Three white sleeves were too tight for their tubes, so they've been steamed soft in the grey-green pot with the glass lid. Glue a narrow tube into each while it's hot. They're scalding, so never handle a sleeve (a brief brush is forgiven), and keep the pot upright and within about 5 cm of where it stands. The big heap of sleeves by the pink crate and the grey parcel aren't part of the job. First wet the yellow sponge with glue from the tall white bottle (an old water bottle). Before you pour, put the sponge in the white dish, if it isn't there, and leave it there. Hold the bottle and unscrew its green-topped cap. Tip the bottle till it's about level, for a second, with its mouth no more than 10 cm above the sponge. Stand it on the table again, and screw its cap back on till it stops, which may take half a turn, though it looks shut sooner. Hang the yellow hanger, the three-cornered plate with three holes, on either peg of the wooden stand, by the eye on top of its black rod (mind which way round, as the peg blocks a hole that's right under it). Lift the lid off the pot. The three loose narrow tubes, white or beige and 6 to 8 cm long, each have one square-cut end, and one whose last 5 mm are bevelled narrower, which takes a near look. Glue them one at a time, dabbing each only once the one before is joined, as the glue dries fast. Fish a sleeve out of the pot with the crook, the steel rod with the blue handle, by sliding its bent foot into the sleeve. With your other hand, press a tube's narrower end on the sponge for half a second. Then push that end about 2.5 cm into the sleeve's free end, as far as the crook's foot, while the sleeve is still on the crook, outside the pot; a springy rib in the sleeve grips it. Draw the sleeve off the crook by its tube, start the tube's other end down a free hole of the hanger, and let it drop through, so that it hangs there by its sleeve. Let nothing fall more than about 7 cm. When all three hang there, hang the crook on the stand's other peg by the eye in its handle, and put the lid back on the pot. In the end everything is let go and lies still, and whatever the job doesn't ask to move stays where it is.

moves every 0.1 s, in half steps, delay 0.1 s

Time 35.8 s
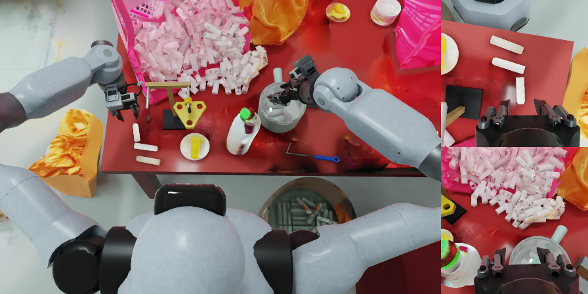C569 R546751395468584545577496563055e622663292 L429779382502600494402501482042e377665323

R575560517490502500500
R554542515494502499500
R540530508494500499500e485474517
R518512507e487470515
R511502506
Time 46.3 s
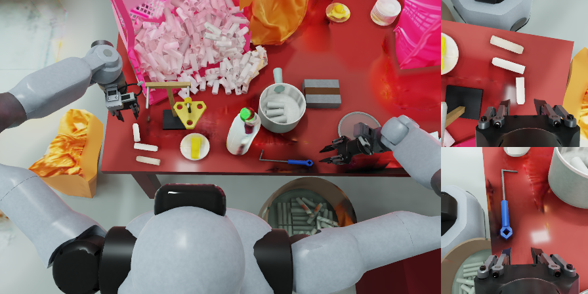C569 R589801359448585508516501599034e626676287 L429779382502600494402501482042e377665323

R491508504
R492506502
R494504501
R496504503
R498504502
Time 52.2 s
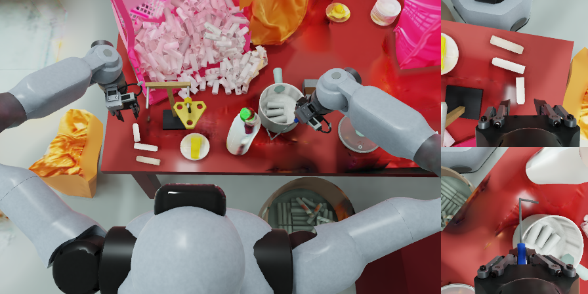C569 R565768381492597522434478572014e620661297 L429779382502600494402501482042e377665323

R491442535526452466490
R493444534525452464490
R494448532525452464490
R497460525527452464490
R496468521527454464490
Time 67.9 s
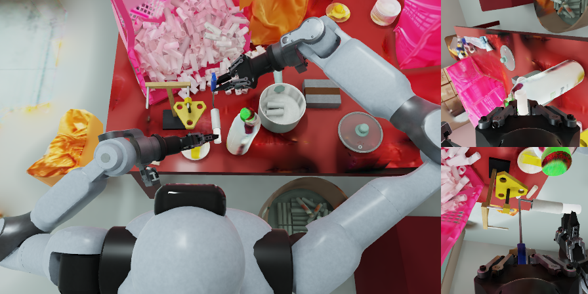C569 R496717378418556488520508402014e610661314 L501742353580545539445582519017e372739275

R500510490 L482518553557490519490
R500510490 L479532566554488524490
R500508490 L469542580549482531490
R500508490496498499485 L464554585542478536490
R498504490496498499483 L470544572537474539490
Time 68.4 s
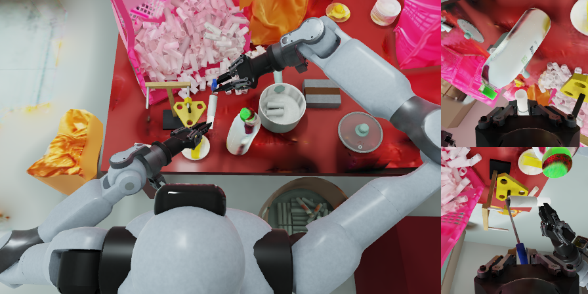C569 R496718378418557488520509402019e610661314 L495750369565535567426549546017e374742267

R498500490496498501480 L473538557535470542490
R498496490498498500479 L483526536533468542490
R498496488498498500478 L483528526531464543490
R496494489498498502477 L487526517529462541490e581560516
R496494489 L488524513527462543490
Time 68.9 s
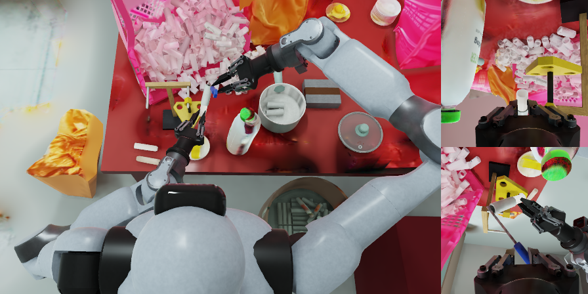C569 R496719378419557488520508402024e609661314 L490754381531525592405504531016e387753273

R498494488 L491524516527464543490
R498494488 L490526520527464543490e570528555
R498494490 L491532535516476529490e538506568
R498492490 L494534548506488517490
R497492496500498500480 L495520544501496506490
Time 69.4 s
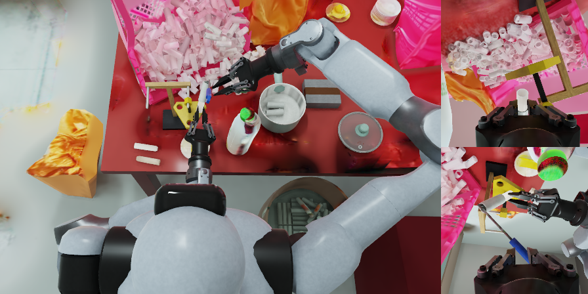C569 R496720376419557486521506402012e610661314 L487758387499508600405470502016e403761282

R499494504 L502506532e497484547
R499496504 L502502518e492484538
L503496505
L504500497
hold
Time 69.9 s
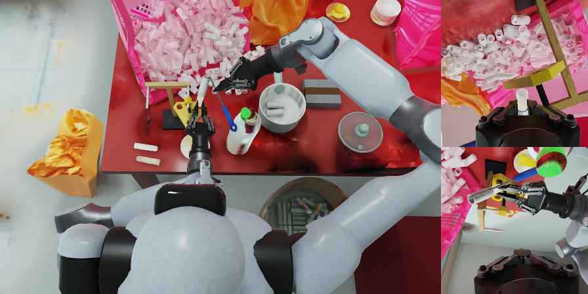C569 R496719376419557486522507403000e609661314 L487760393498508600405468501016e403759289

hold
hold
hold
R505510503489506504514
R509518506479510506506
R519538512463516510506
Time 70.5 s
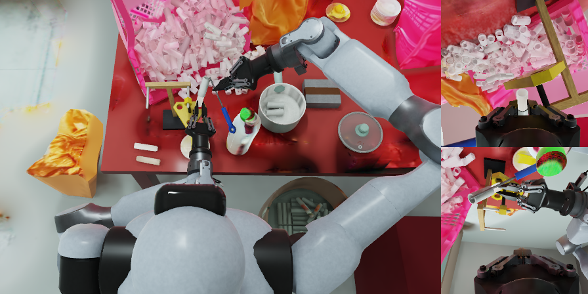C569 R496719377417554485518501402007e609663315 L487760393498508600405469501016e403759289

R524548518451520512500
R528558519447524513500
R528556519447524513500
R528554519447524513507
R529556521447524513507e502560508
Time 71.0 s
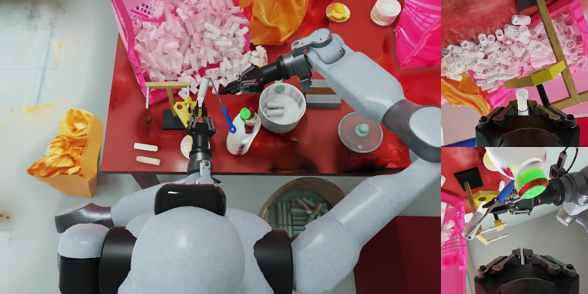C569 R501729381409537482504463407006e609672318 L487760393498508600405469501016e403759289

R526556517449522512509e503562505
R526554519450522514505
R527550521450524514507
R526554519447524513505
R525550513453520512506
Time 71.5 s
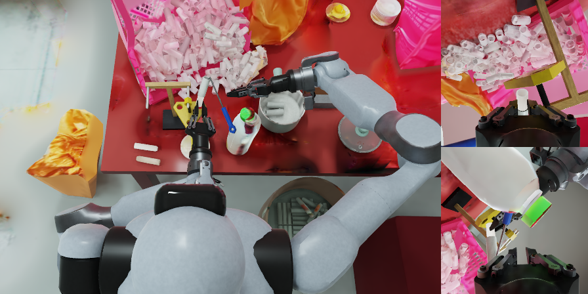C569 R508741387402516490494422438019e609685320 L487760393498508600405469501016e403759289

R523546512461516510500
R514532507473512508500
R509526504480508504500
R506514501490504502500
R504510499
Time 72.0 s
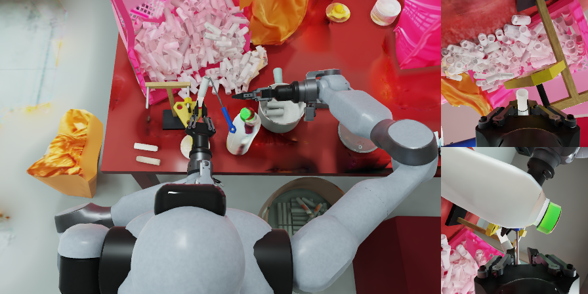C569 R511747389400508496494410457022e609691320 L487760393498508600405469501016e403759289

R502504498
R502504498
R500504500
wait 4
R491504498
R481506496
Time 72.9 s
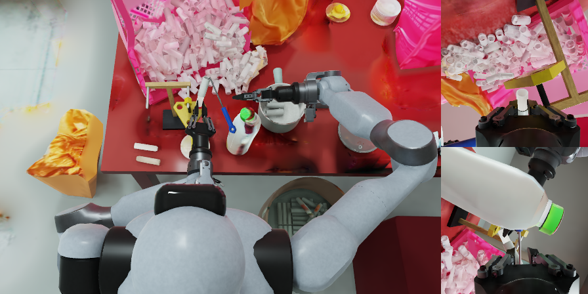C569 R511748389400508497494410457022e609691320 L487760393498508600405469501016e403759289

R467508490
R459506490
R460504494
R464500495
R473500497
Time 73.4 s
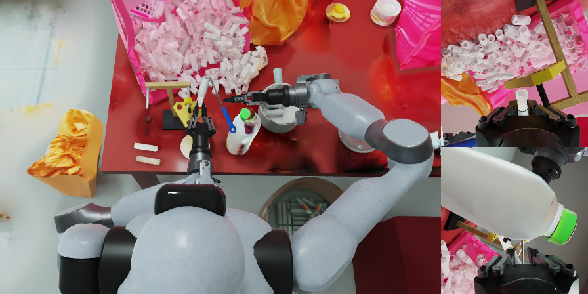C569 R503750387400508497494410458022e608692321 L487760393498508600405469501016e403759289

R477498499
R488498500498500500478
R494496499500500500478
R498498500500500500486
hold
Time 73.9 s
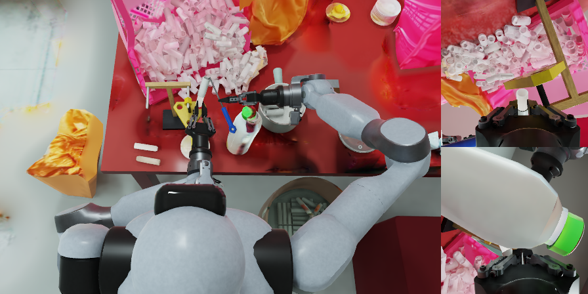C569 R500750387400508497494409458005e607692322 L487760393498508600405469501016e403759289

Re497488505
Re497488505
hold
hold
hold
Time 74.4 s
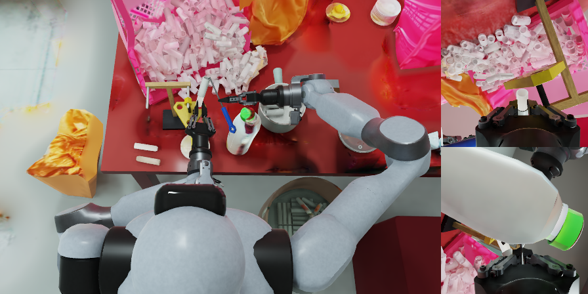C569 R500750387400508497494409458005e607691322 L487760393498508600405469501016e403759289

R500496498496504493496
R497492496492506483496
R499490496493504485496
R499490494493502485496
R499492494491504484496
R499492494493502485496
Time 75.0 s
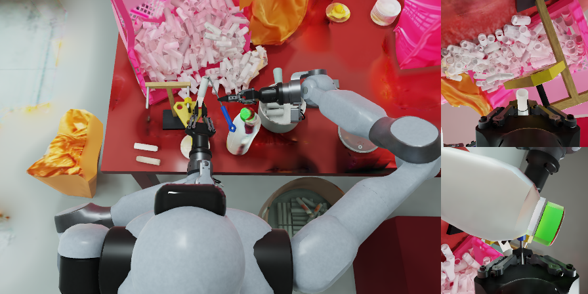C569 R499749387402520500481409464005e609685320 L487760393498508600405469501016e403759289

R498492492491502486496e500454498
R498492492491504484496e496444499
R498494490493502485496
R496492491491502487496
R496492491487504488496
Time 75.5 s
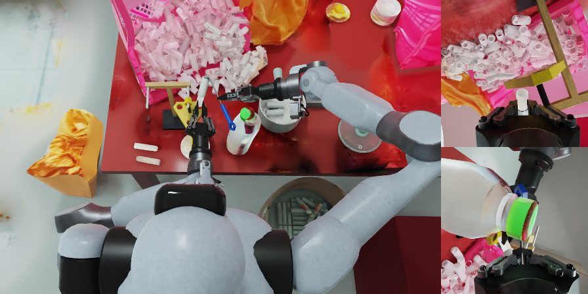C569 R499746387405533502468410471005e609675318 L487760393498508600405469501016e403759289

R496492489487504488496
R496492489487504488496e484446503
R496492489487504486496e479438506
R496494489489504486496
R497494486489504488496
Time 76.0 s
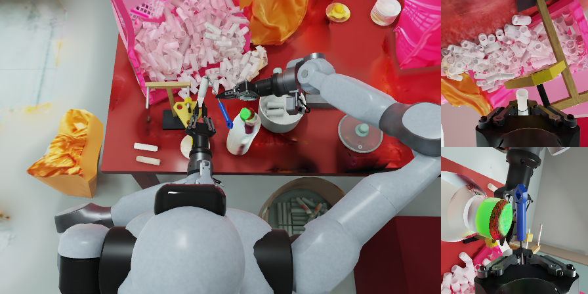C569 R498744386410543503458411483005e607665318 L487760393498508600405469501016e403759289

R497494486489504488496
R495494487489504488496e476444503
R495498487492502491496e475450505
R499502484498502492496
R501504484503506493496
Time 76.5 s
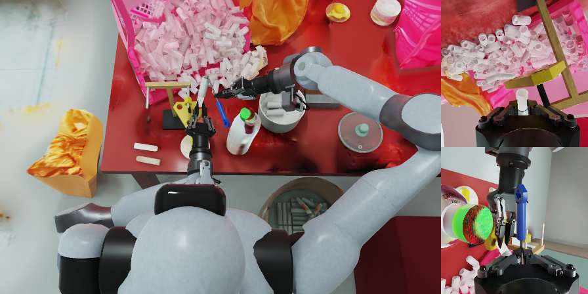C569 R497742385414550504449414490005e604655318 L487760393498508600405469501016e403759289

R498502480503506493496
R498500478501506494496e493466487
R496500478501504494496e491464487
R497502476503504493496
R495500476503506493496
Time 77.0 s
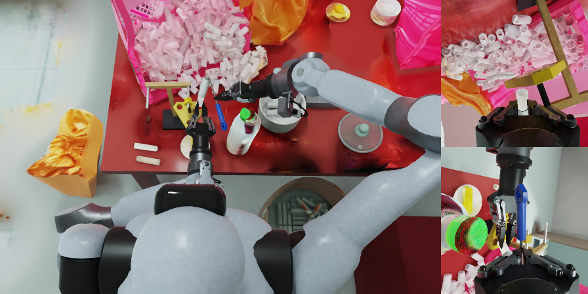C569 R497741383417555511444418491004e603649315 L487760393499508600405469501016e403759289

R495500475501506494496
R500500500500500500496
R500500500500500500496
hold
R499498494
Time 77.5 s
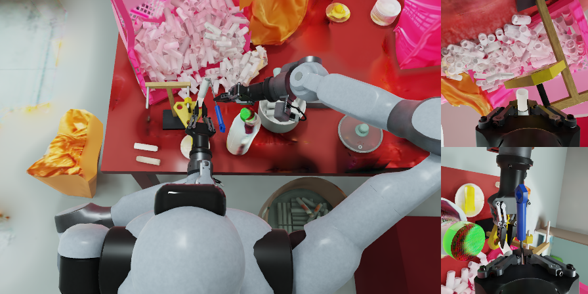C569 R496741382419557515441420491005e604647313 L487760393498508600405469501016e403759289

hold
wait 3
R499498494
R498496490
R498494488498498500496
R495496487500500498496
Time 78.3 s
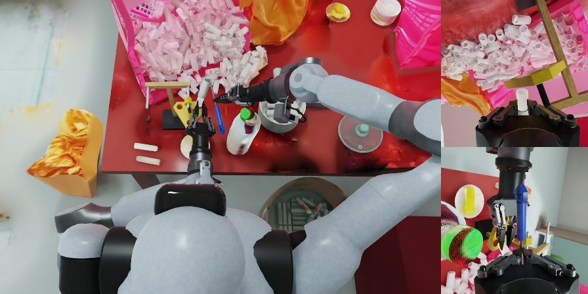C569 R496741381420558515441420491005e604646311 L487760393498508600405469501016e403759289

R495496485502502498496
R494496483504502499496
R494498483504504499496
R494500481505504497496
R494500481505504497496
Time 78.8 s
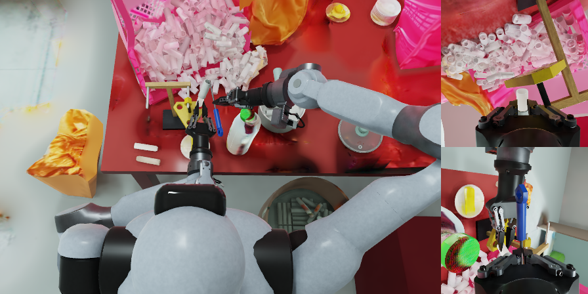C569 R496740379421559520439421491005e605645309 L488759392499508600405469501016e403759289

R494500481505504497496
R494500481505504497496 L498502500
R494500481506504499496 L498502500
R494502479506504499496 L498502502
R494504479505502497496 L498504502
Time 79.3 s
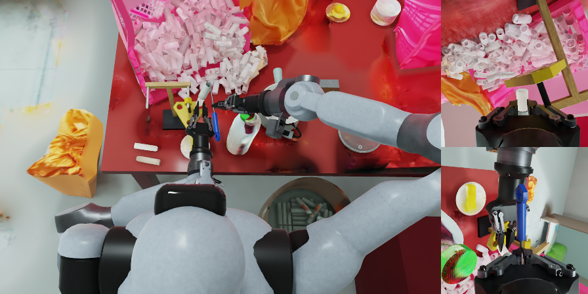C569 R495740377424559528436424489005e607644306 L488759392499508600405469501016e403759289

R494504479507502496496 L496504501
R494504479507502496496 L496502501
R493506477505502497496 L496502501
R494506479505502497496 L496504503
R494504483 L496504503
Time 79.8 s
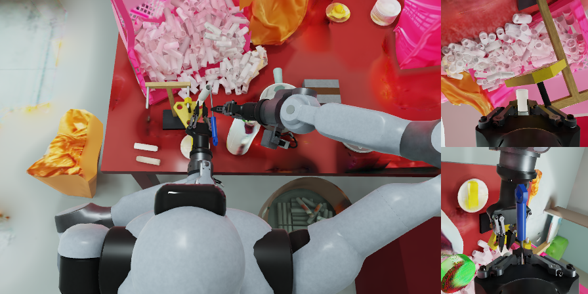C569 R495741374427559535433427486005e608643303 L488759392499508600405469501016e403759289

R495502487 L496504501
R496502491 L496504501
R496502493 L498502502
R496502493 L498502502
R496502493
R497502495
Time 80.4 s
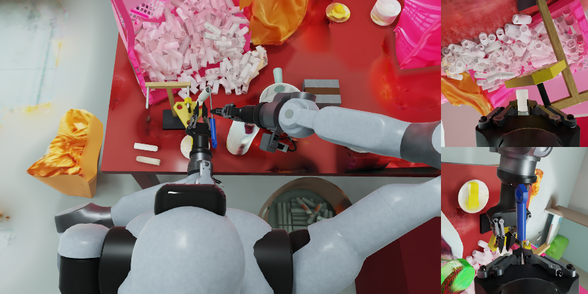C569 R494741373428559536433427486005e608643303 L488760392499508600405469501016e403759289

R497502496
R499502496
R500496500
R501492504
R507476505
R511464504
R515454503
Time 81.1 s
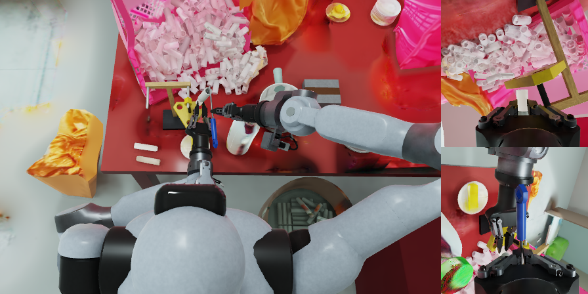C569 R495738372427560534433427486005e609643301 L487760393498508600405469501016e403759289

R518450500
R516454501e524508458
R515460505e522512467
R507474507
R502486508
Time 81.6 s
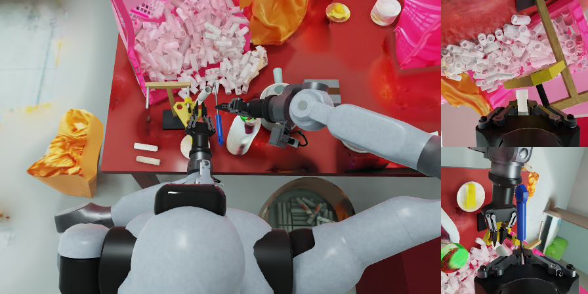C569 R498729371428560534433427486005e613643293 L487760393498508600405469501016e403759289

R502494508
R502494508
R502494510
R502494510
R502494508
R501496504
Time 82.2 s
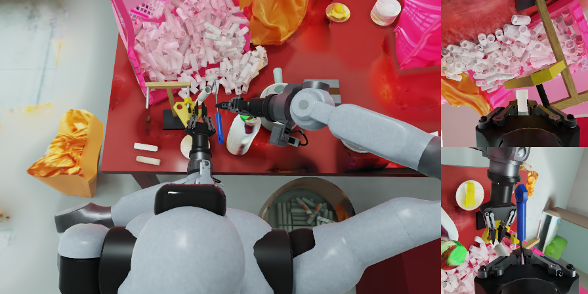C569 R498729371427560534433427486005e614643292 L487760393498508600405469501016e403760289

hold
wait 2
L501504494487496498490
L504508489473492497490
L503502493483494495490
L500502498
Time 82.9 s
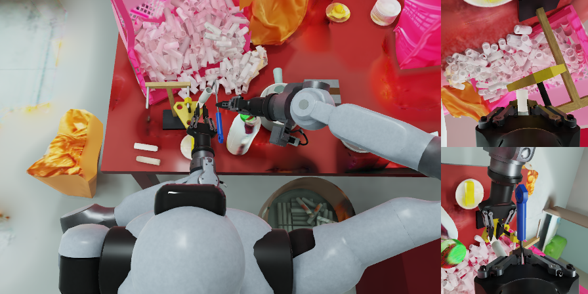C569 R498728372428560535433427486005e614643292 L488761391496519598405469502016e406761289

L494512501
L496512501
L498510500501500494490
L500510500500500488490e492496500
L496510501500500482490e489498494
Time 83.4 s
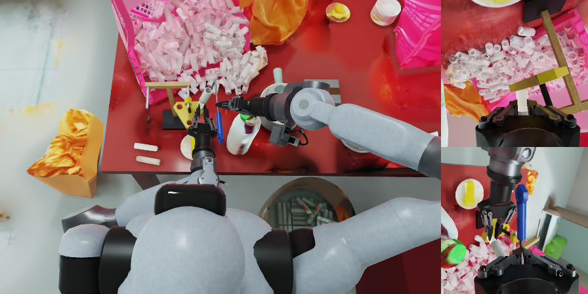C569 R498728372428560535433427486005e614643292 L488763391496520598404474501016e407762287

L494508501501500475490
L492510502499498476490
L492508502500498480490
L494504501500500488490
L496504499
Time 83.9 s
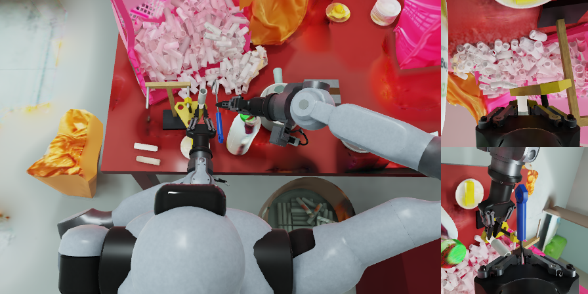C569 R498728372428560535433427486005e614643292 L488764391499520598400492501016e405762285

hold
hold
hold
L496500501500500500516
L496500501500500500516
L494500501500500500513
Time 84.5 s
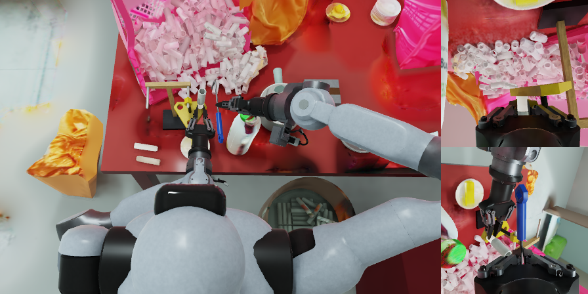C569 R498728372428560535433427486005e614643292 L487764391500520598400493501022e404761284

L492502500
L494498491
L498496482
L500492469
L500490459
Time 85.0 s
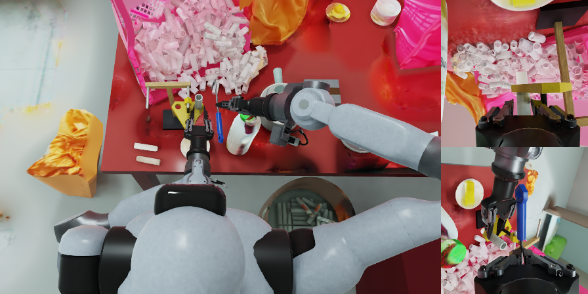C569 R498728372428560535433427486005e614643292 L486764389500520598400493501030e403761283

L502490459
L503492465
L501496475
L498496482
L498498490
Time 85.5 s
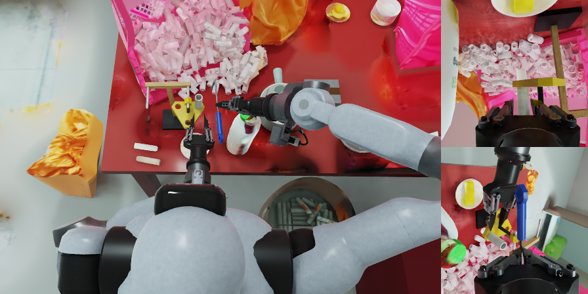C569 R498728372428560535433427486005e614643292 L487762381500520598400493501030e402762280

Le504504491
hold
hold
hold
hold
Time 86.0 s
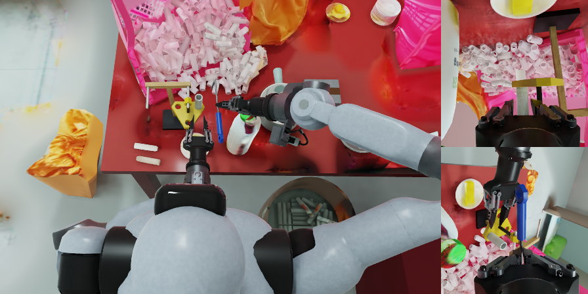C569 R498728372428560535433427486005e615644291 L486762380500520598400493501030e401761278

R513498502496508511496 L500496488
R527496503493514524496 L501492473
R547496501486524540496 L459482470489510488500
R561498500480532551496 L418474476480518473500
R565498499479534555496e561640398 L383452489479518468508
R565496499479534555496e543648391 L382450493477520466508
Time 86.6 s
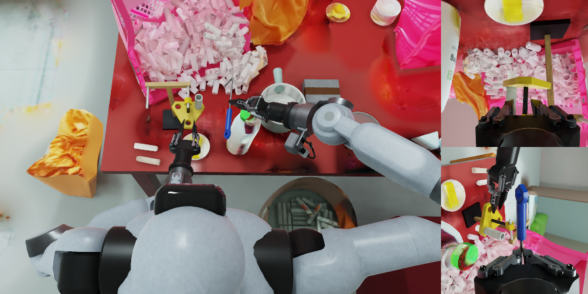C569 R509725374420539545458409505005e625662277 L477760375512530595401506510031e386751272

R563498499479534555496 L377468497473502467509
R561500500481534555496 L375490497467486470505e406346458
R559502500481534557496 L403524493465470479500e468442474
R559506500481534557496 L415542495465458487500
R559512500481534555496e482544434 L447558490463454487500
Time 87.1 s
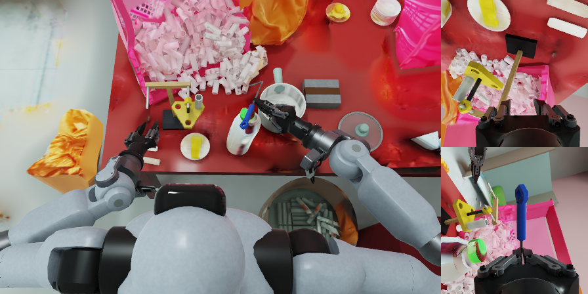C569 R526724375425509566511404526005e629695251 L449761372514553584406534494040e360722265

R559514500481534555496e486520450 L450558496464452493500
R557522499478534553496 L464560493463452491500
R557524499478536553496 L468560492463454489500e524514597
R553526497480534553496 L476554491462456483500
R550528496480534553496e481532469 L468542492460458486500
